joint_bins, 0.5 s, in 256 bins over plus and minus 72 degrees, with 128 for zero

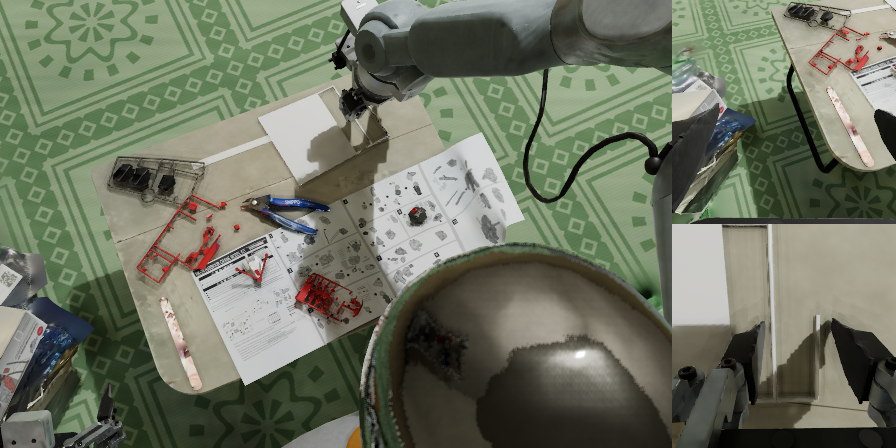R joints 36 71 -111 70 147 -28 23, 593 -147 13, 21 4 -98, 19 -98 0, 42. L joints 122 -66 -71 -136 -35 27 25, 291 333 176, 77 -22 -60, -25 -97 3, 92. Camera 55 85 1160, 31 -11 -94, -33 -94 0

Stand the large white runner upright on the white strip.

128 128 128 127 128 127 127 0 128 128 128 128 128 128 128 255
